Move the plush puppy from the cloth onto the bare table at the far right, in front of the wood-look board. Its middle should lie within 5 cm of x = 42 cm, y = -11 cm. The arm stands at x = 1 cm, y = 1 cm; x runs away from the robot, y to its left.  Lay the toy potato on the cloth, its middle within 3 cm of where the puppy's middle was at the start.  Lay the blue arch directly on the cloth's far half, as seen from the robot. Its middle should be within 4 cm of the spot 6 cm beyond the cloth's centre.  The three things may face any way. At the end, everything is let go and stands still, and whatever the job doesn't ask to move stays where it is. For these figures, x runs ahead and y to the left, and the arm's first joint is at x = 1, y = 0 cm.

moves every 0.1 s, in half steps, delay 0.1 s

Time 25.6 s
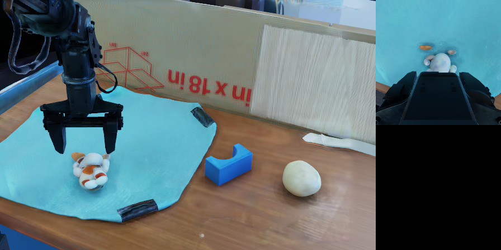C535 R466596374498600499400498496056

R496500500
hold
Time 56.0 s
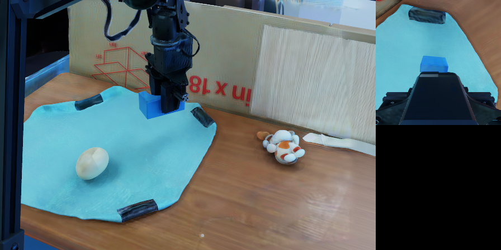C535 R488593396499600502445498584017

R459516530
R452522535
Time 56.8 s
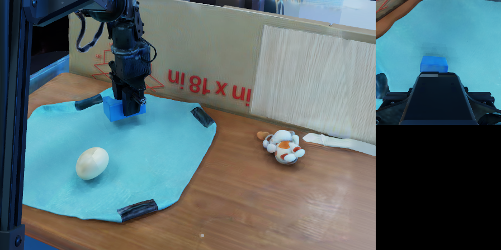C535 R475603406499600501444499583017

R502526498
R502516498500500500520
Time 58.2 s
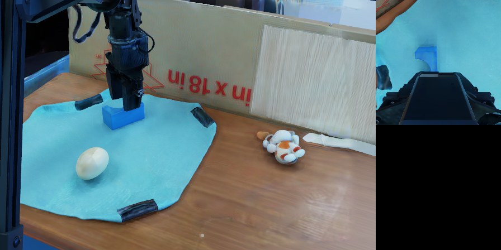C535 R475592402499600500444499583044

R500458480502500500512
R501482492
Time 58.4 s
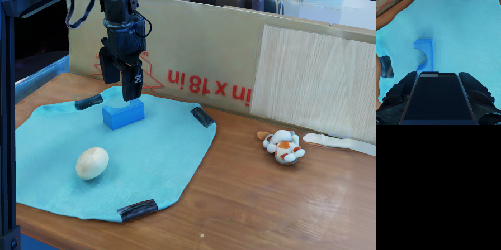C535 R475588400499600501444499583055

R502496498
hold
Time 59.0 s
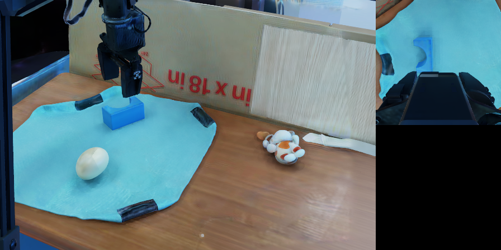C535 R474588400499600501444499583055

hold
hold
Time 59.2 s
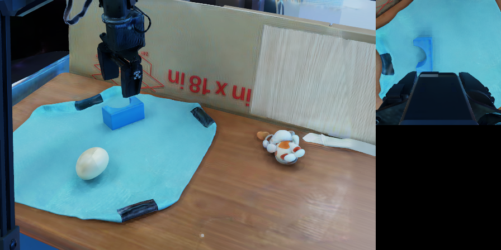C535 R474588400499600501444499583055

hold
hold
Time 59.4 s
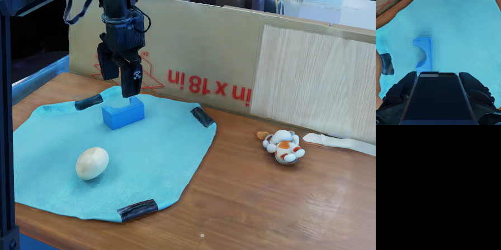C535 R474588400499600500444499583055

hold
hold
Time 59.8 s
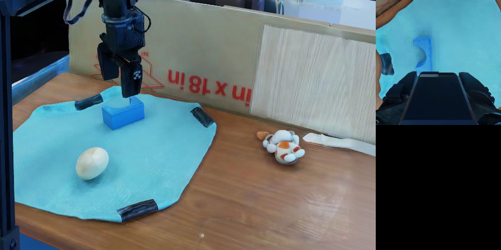C535 R474588400499600500444499583055

hold
hold
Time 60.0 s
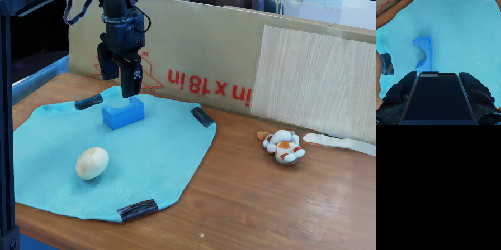C535 R474588400499600500444499583055

done
